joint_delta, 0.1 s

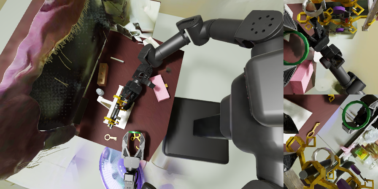R joints -38 -38 68 -68 2 -39 8, 483 11 79, 36 91 -18, 70 -14 70, 35. L joints -27 49 -64 -68 59 -41 -66, 383 134 101, 8 -100 1, -100 -8 -1, 64. Camera 348 126 859, 4 -25 -97, -99 -17 0

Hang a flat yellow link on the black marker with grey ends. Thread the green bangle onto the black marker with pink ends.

R501506502511504495497465 L500500500500500500500459
